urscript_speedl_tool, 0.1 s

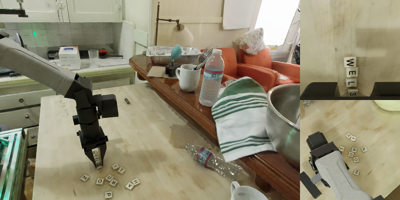R -150 466 436, 8 100 -6, 90 -4 43, 15. Camera 482, 2 46 89, 100 -4 0

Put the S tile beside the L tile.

speedl(in_tool([0.005, 0.001, -0.008, 0.00, 0.00, 0.00]), a=5)
rq_move(228)
